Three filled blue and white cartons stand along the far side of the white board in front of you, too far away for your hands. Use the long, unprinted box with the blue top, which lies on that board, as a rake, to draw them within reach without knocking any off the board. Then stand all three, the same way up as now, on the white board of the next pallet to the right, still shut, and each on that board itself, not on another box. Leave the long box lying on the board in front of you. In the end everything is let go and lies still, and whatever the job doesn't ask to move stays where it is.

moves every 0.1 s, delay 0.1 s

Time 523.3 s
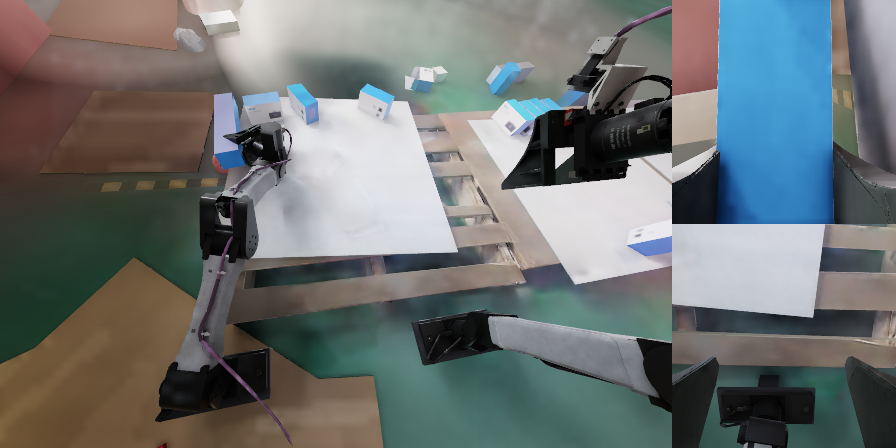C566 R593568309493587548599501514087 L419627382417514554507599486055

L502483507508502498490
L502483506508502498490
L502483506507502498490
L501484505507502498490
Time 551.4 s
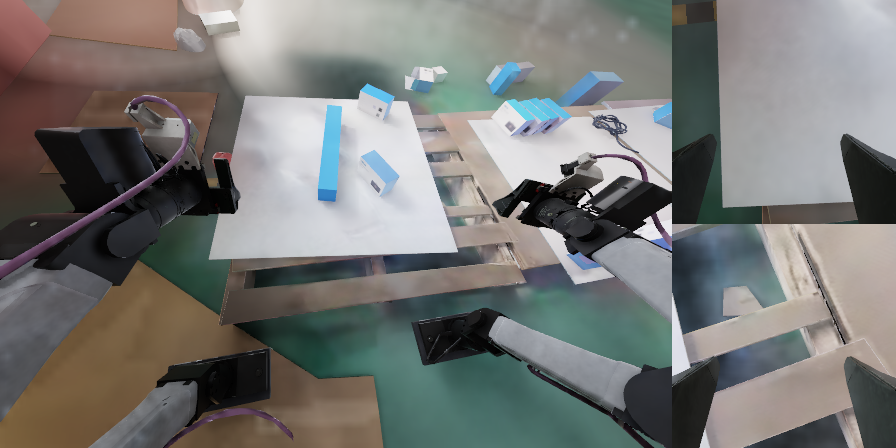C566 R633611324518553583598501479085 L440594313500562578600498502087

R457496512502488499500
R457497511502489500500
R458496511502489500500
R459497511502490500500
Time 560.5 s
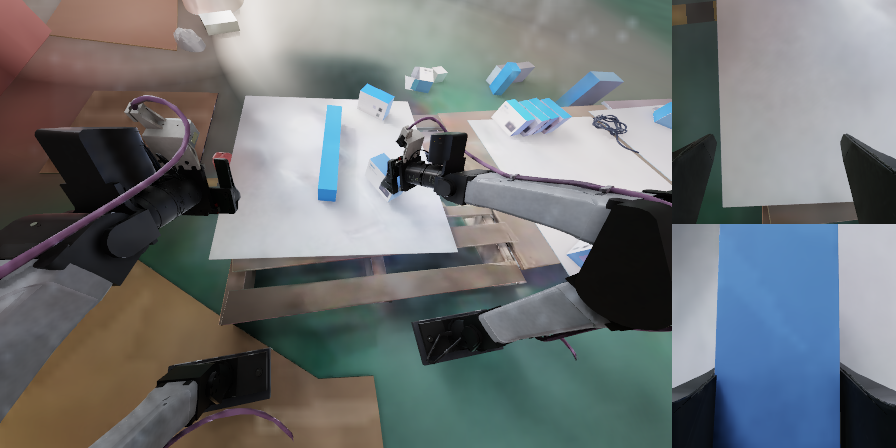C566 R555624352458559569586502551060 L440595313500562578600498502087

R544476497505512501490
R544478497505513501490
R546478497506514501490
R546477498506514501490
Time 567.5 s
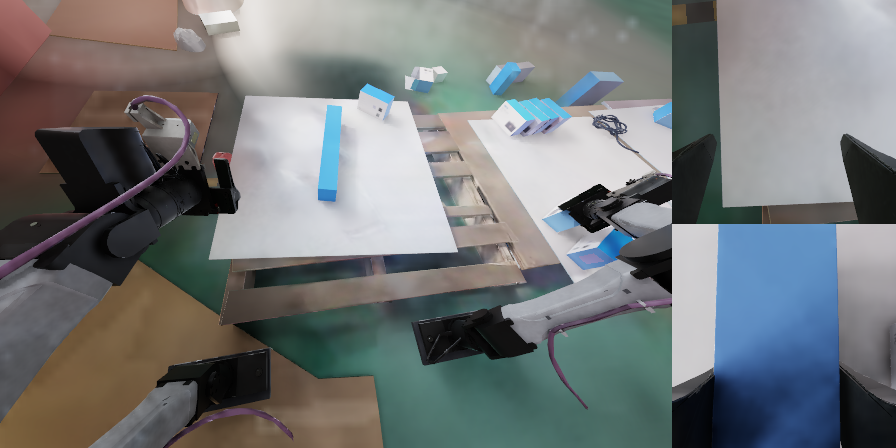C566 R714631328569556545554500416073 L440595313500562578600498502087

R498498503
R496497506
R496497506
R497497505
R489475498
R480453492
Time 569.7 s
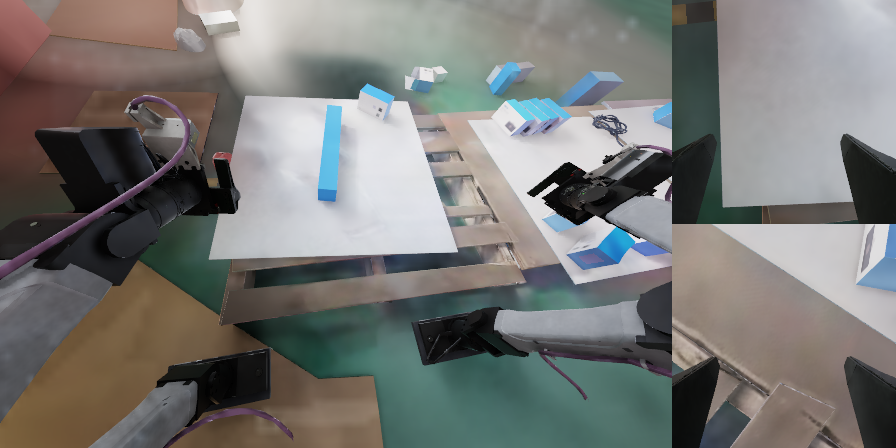C566 R665612329558557557570500429086 L440595313500562578600498502087

R454494502502496498500
R456494502502496498500
R456493502502496498500
R457494501502496498500
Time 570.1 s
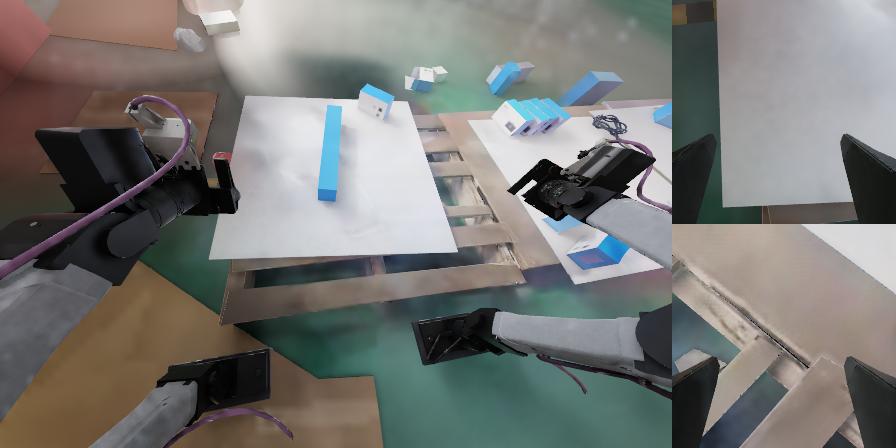C566 R650611331554557562575500434086 L440595313500562578600498502087

R456495500502496499500
R456497499501497499500
R457498498501497499500
R458498498502497499500
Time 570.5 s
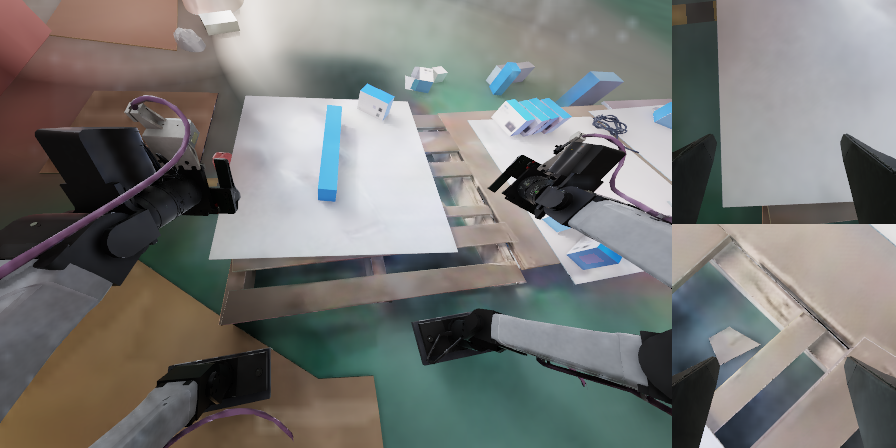C566 R635611334550556566580500440086 L440595313500562578600498502087

R458498498502497499500
R458498498501497499500
R459498498501497499500
R460498498501497499500
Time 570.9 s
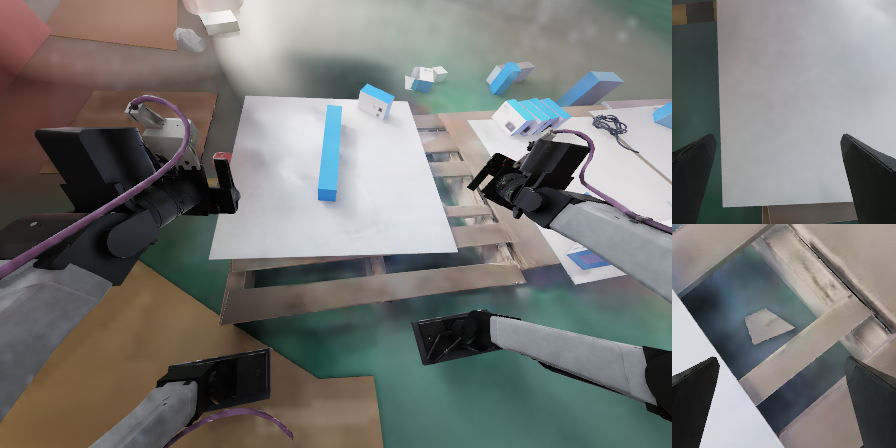C566 R620611336545556570584500446086 L440595313500562578600498502087

R460497498502497499500
R460497498502497499500
R460497499502498499500
R461497500502498499500
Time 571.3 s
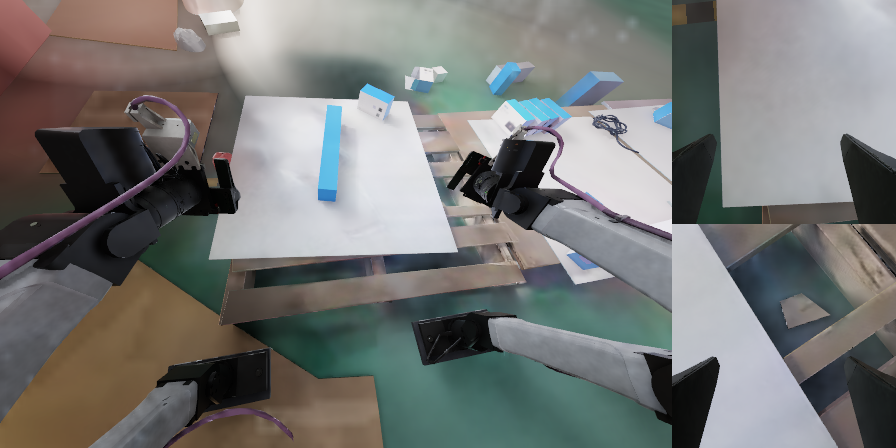C566 R605611337540556573588500452086 L440595313500562578600498502087

R461496502503498499500
R461496504502498499500
R460495506502497499500
R460491509504497500500
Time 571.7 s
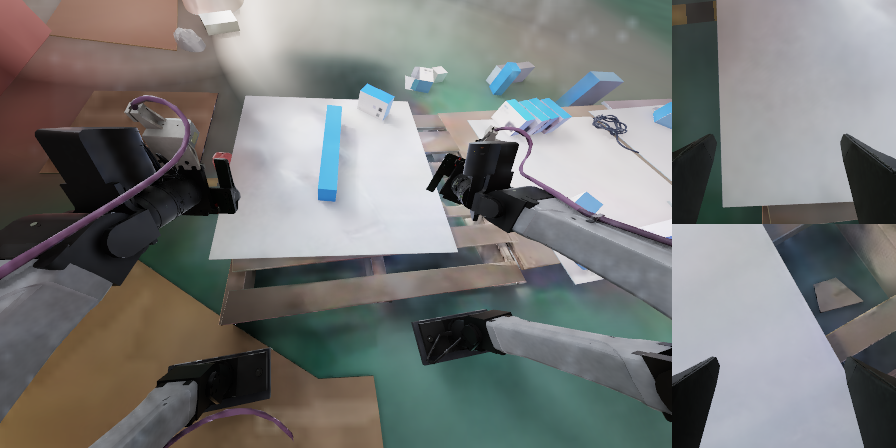C566 R591613337535556575591499458086 L440595313500562578600498502087

R460490509504497500500
R460491509504497500500
R459492509503497500500
R459492508503497499500
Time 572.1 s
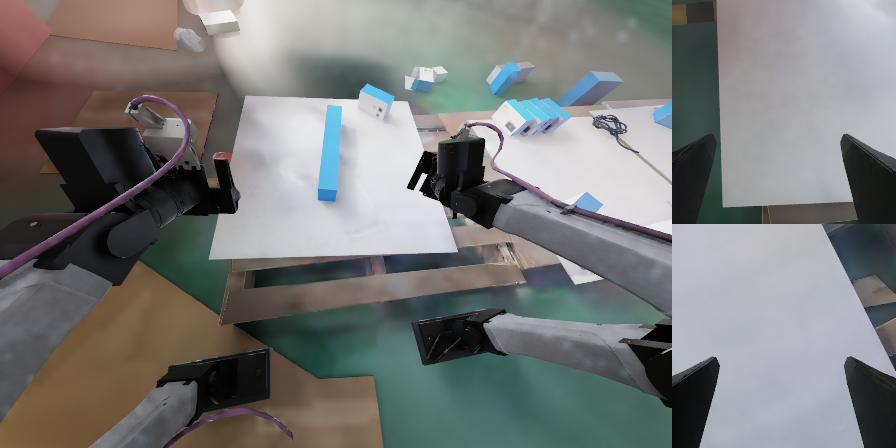C566 R576613339530556578594499465086 L440595313500562578600498502087

R458492509504497500500
R458492509504497500500
R458492508503497500500
R458492508503497500500
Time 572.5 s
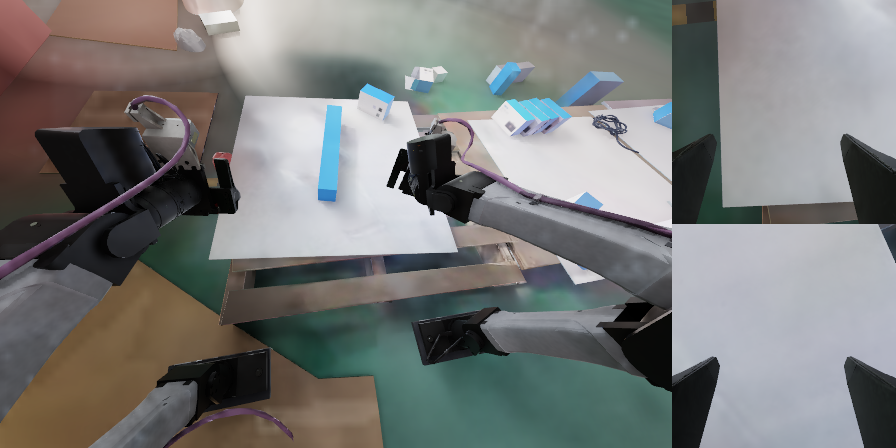C566 R562613342525555580596499471086 L440595313500562578600498502087

R458492508504497500500
R458493508503496500500
R457493507503496500500
R457493508503496500500
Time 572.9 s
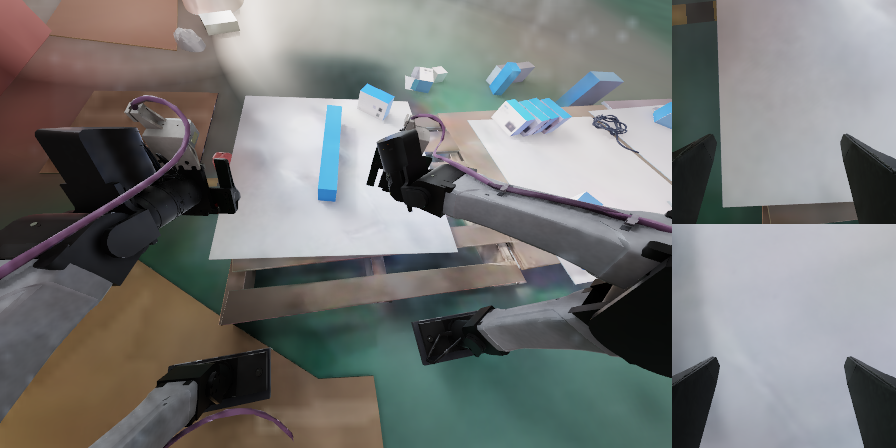C566 R547613344520555581597499477086 L440595313500562578600498502087

R456493507503496500500
R457494507503496500500
R457494507503496500500
R456494507503496500500
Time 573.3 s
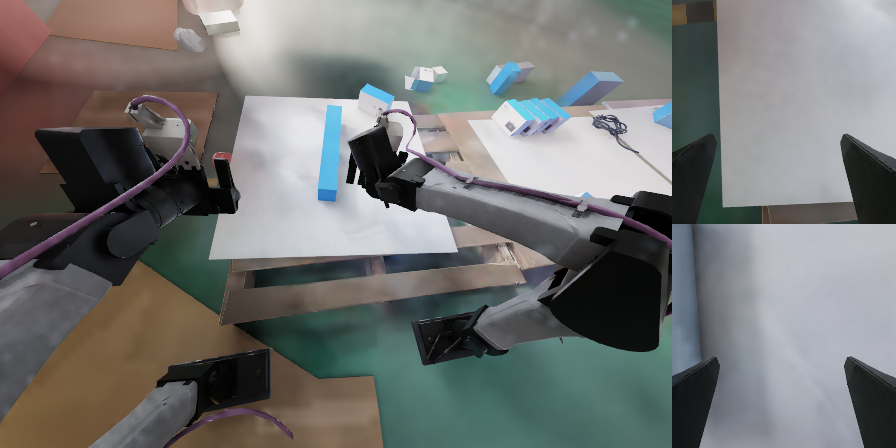C566 R532613346514554583599500483086 L440595313500562578600498502087

R456494507503496500500
R459494506503496500500
R471495504502497500500
R476495503
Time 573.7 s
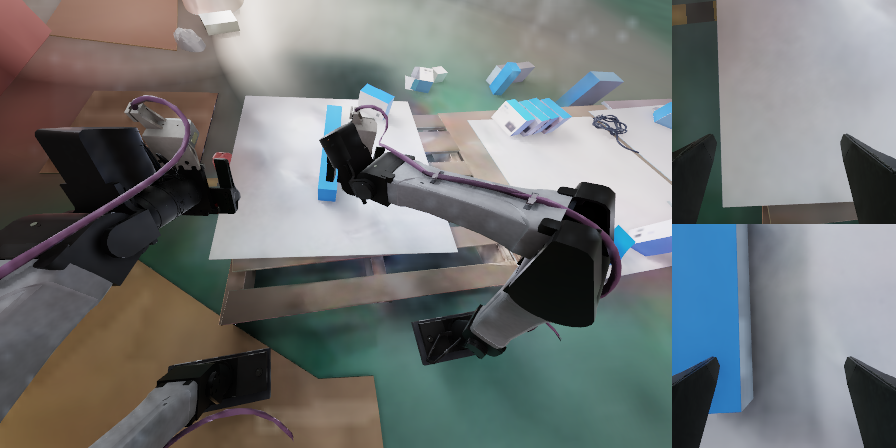C566 R518613348509554584599500489086 L440595313500562578600498502087

R478494504502498500500
R477494504503498500500
R480495502
R483496501502498499500
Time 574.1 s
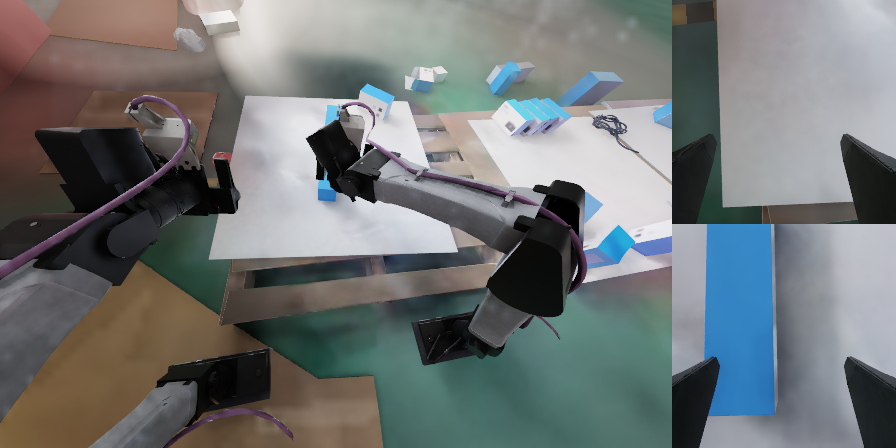C566 R512613349507553584600500492086 L440595313500562578600498502087

R486496501
R488496501
R488496501
R488496501502499499500
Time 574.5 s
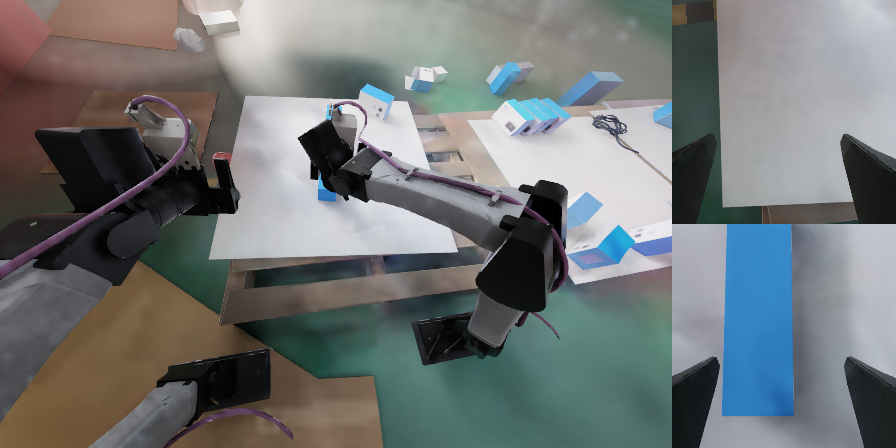C566 R508613350506553584600500493086 L440595313500562578600498502087

R488496501
R491496500
R494496500
R496496500
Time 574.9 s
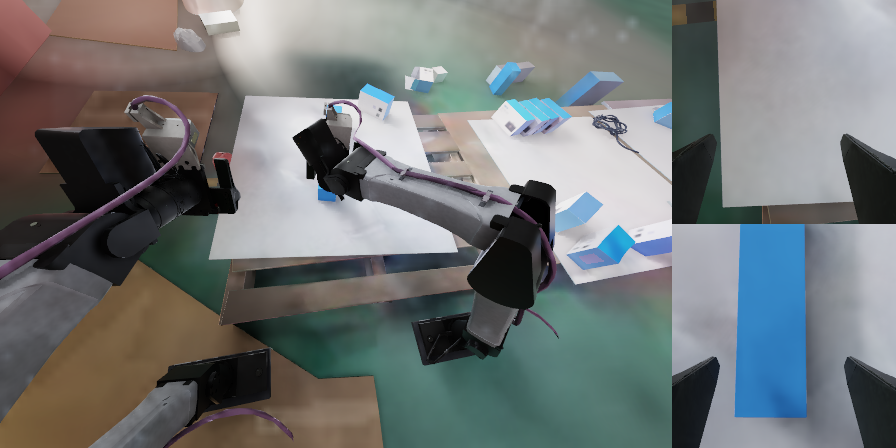C566 R505613350505553585600500494086 L440595313500562578600498502087

R497496500
R498497499
R499498499
hold
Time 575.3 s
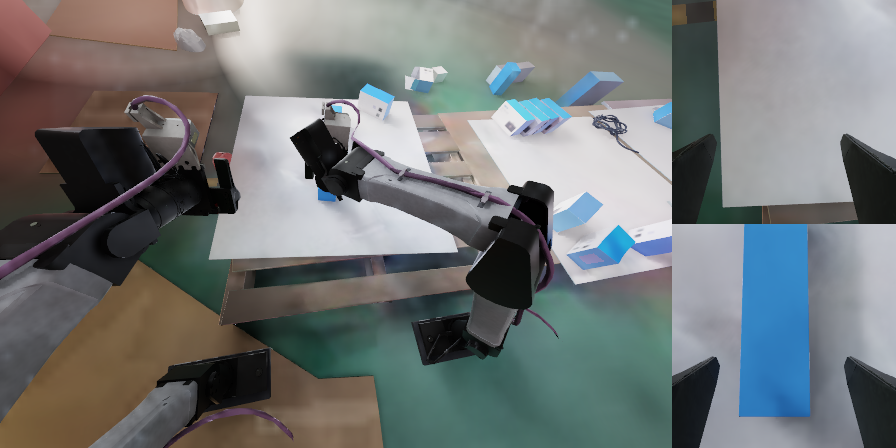C566 R505612350505552585600500494086 L440595313500562578600498502087

hold
hold
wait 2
R499513507
R498526515
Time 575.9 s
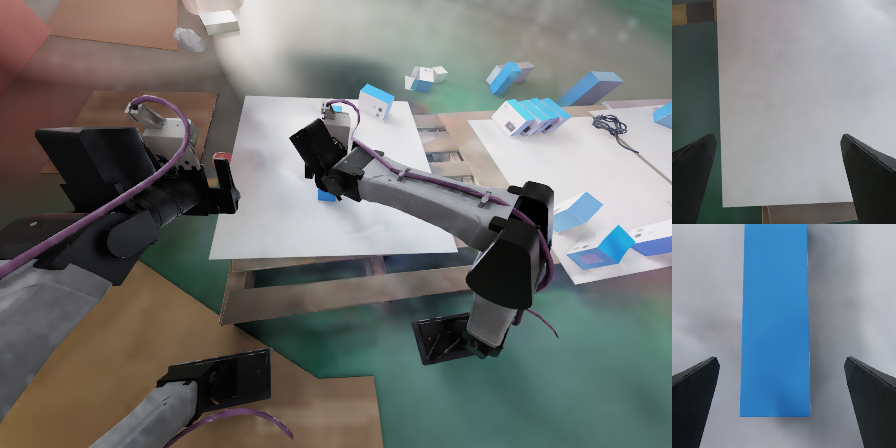C566 R504612350505551586600500494086 L440595313500562578600498502087

R499536520499499499500
R501531515498499498500
R504524516
R502516516
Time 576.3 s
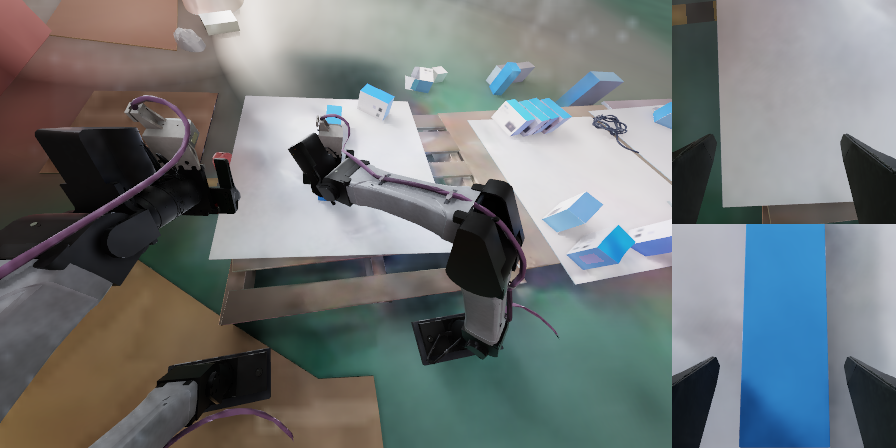C566 R503623353506552585600498494086 L440595313500562578600498502087

R501514516
R502514514
R502513512
R502510511
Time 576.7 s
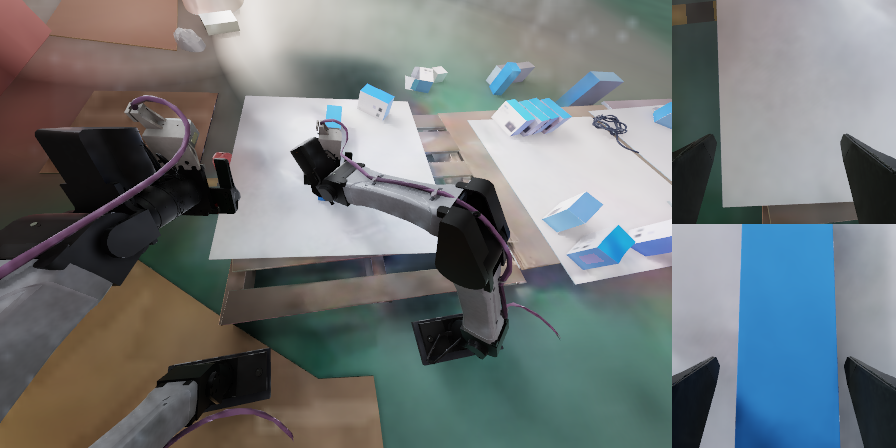C566 R503627357506552585600498494086 L440595313500562578600498502087

R501507511
R501507510
R502507511
R502508510
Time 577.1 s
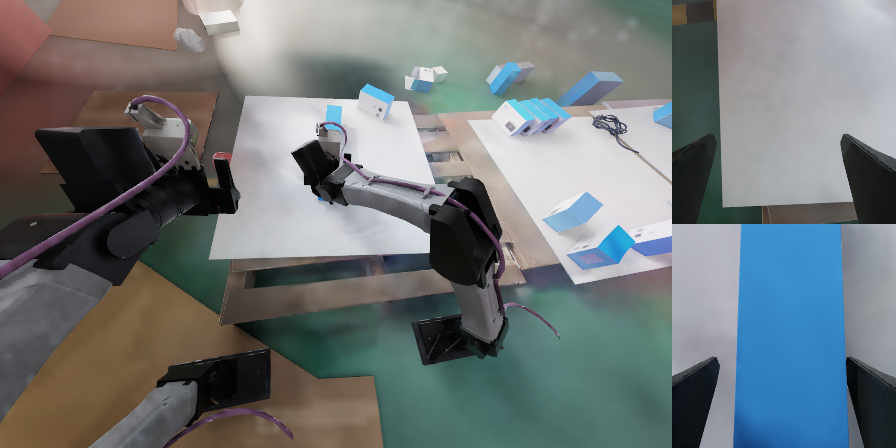C566 R502630358506552585600498494086 L440595313500562578600498502087

R502506509
R503503507
R503501507
R503501506
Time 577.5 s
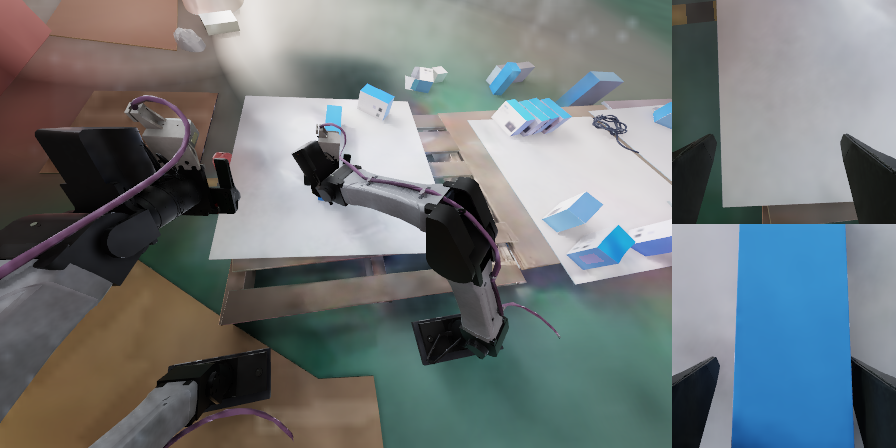C566 R502632359506552585600498494086 L440595313500562578600498502087

R503501506
R503501506
R503501505
R501502502
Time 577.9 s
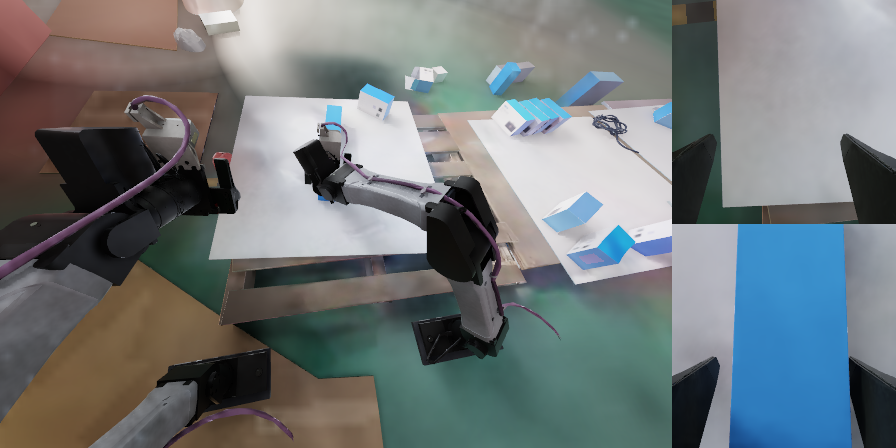C566 R503632360505552585600499494086 L440595313500562578600498502087

hold
hold
hold
hold
